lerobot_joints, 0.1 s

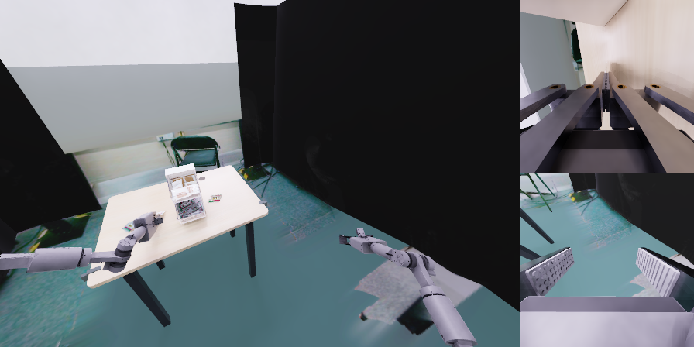R joints -98 96 112 -99 25 44 -13, 610 -433 -32, 75 0 -66, 1 -100 1, 81. L joints 53 56 -16 -77 17 57 -32, 686 528 44, 84 25 -47, -45 -14 -88, 0. Torso joints 51. Base. Camera 49 -3 705, 84 1 -54, 0 -100 -1
{"right_j1.pos": -97.8, "right_j2.pos": 95.8, "right_j3.pos": 111.6, "right_j4.pos": -99.1, "right_j5.pos": 25.3, "right_j6.pos": 44.2, "right_j7.pos": -12.6, "right_grip.pos": 100, "left_j1.pos": 53.5, "left_j2.pos": 55.7, "left_j3.pos": -16.0, "left_j4.pos": -77.2, "left_j5.pos": 16.6, "left_j6.pos": 56.9, "left_j7.pos": -31.7, "left_grip.pos": 0, "t1.pos": 51.0, "forward.pos": 0.0, "left.pos": 0.0, "turn_left.pos": 0.0}

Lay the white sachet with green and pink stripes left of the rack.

{"right_j1.pos": -97.8, "right_j2.pos": 95.8, "right_j3.pos": 111.6, "right_j4.pos": -99.1, "right_j5.pos": 25.3, "right_j6.pos": 44.2, "right_j7.pos": -12.6, "right_grip.pos": 100, "left_j1.pos": 53.5, "left_j2.pos": 55.7, "left_j3.pos": -16.0, "left_j4.pos": -77.3, "left_j5.pos": 16.5, "left_j6.pos": 56.9, "left_j7.pos": -31.7, "left_grip.pos": 20, "t1.pos": 51.0, "forward.pos": 0.0, "left.pos": 0.0, "turn_left.pos": 0.0}
